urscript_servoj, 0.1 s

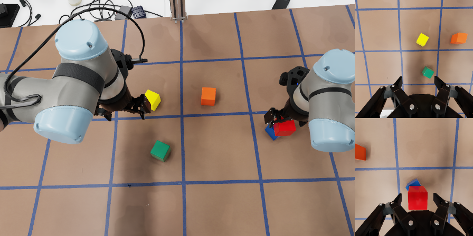R joints 79 -82 124 -133 -90 -11, 474 -326 79, 1 0 -100, 0 -100 0, 88. L joints -101 -95 -107 -67 90 -11, 469 144 193, -1 0 -100, 0 -100 0, 88. Camera 189 -30 811, 40 5 -91, -2 -100 -6
servoj([1.3820, -1.4340, 2.1573, -2.3215, -1.5666, -0.1881]) # right
rq_move(0) # right
servoj([-1.7685, -1.6608, -1.8708, -1.1750, 1.5695, -0.2001]) # left
rq_move(0) # left

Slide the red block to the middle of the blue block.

servoj([1.3819, -1.4237, 2.1588, -2.3258, -1.5662, -0.1882]) # right
rq_move(116) # right
